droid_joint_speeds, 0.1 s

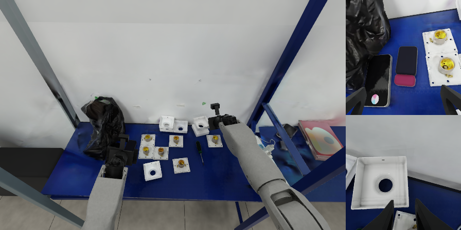R joints -32 -10 22 52 -15 -36 6, 817 -154 122, 67 19 -71, 27 -96 0, 26. L joints -5 9 0 -97 -1 41 -1, 600 301 143, 78 11 -61, 0 -98 -18, 89. Torso joints -170. Base. Camera 158 62 870, 69 1 -73, 2 -100 1

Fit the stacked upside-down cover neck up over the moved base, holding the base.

[0.00, 0.00, 0.00, 0.00, 0.01, 0.01, 0.01, 0.72, 0.00, 0.00, 0.00, 0.00, 0.00, 0.00, 0.00, 0.01, 0.000, 0.000, 0.000, 0.00]
